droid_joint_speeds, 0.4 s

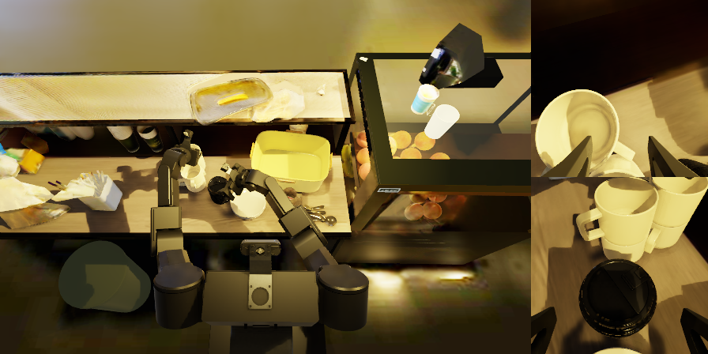R joints -39 -7 34 -65 -25 35 51, 500 168 148, 27 75 -60, 94 -34 -1, 99. L joints 40 -22 -4 67 29 -23 -65, 624 302 184, 65 -24 -72, -33 -94 1, 44. Camera -122 -27 1280, 50 2 -87, 1 -100 -2

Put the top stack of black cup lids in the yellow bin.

[-0.05, 0.03, 0.14, 0.06, -0.06, -0.06, -0.09, 0.01, 0.00, 0.00, 0.00, 0.00, 0.00, 0.00, 0.01, 0.56]
